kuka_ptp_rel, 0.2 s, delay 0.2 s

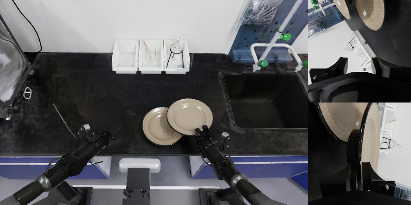R joints 15 61 -9 -1 -20 91, 269 -229 140, 85 24 -46, 44 13 89, 8. L joints -37 52 -20 -16 -8 -49, 244 135 214, 78 -53 -33, -1 52 -85, 43. Camera -93 -26 927, 56 0 -83, 2 -100 1

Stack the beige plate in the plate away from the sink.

R: PTP_REL {A1 4.20, A2 2.14, A3 -2.08, A4 -0.97, A5 -0.06, A6 0.64}
R: GRIP(0.0)
L: PTP_REL {A1 -2.42, A2 4.21, A3 -1.66, A4 1.38, A5 -1.56, A6 -7.45}
